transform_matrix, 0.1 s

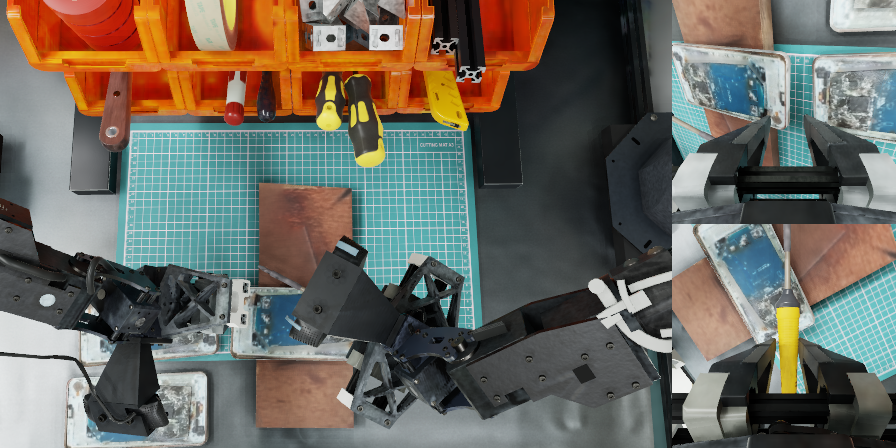R -152 -65 104, 17 27 -95, 87 -49 1, 19. L -129 101 54, -5 -42 -91, 3 91 -42, 30. Camera -151 -9 689, 18 -4 -98, -2 -100 3
right matrix: 0.465 0.869 0.169 -0.152 0.826 -0.495 0.271 -0.065 0.319 0.014 -0.948 0.104; gripper: 0.019
left matrix: -0.998 0.031 -0.054 -0.129 0.051 0.908 -0.417 0.101 0.036 -0.419 -0.907 0.054; gripper: 0.030

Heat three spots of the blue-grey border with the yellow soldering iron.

right matrix: 0.475 0.854 0.214 -0.119 0.792 -0.520 0.319 -0.040 0.384 0.018 -0.923 0.092; gripper: 0.000
left matrix: -0.998 0.032 -0.060 -0.136 0.055 0.903 -0.427 0.107 0.041 -0.429 -0.902 0.059; gripper: 0.034
